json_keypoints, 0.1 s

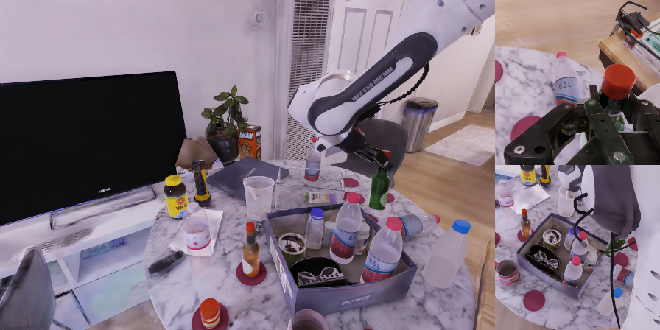R 437 -112 270, -64 -51 -57, -73 64 25, 27. Camera 280 617 600, 63 -63 -46, -71 -70 -2
{"arm": {"points": [514.4, -50.0, 337.5, 454.3, -127.0, 263.8, 419.8, -96.6, 275.5]}}

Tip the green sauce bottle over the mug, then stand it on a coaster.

{"arm": {"points": [532.6, -93.6, 280.1, 467.6, -170.2, 213.8, 453.1, -156.1, 214.8]}}
